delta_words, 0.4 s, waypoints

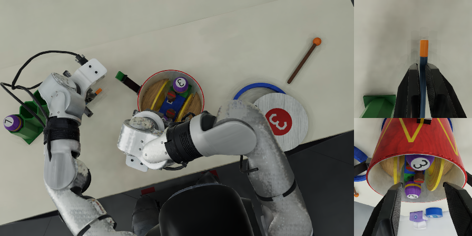R -38 776 173, 17 90 40, -94 3 34, 42. L -212 887 254, 18 97 19, 71 0 -71, 6. Camera 932, 0 98 22, 100 0 0

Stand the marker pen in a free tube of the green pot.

R right 0 close 1 L left 21 up 89 away 20 tipaway 23 ccw 9 tipright 4 close 6
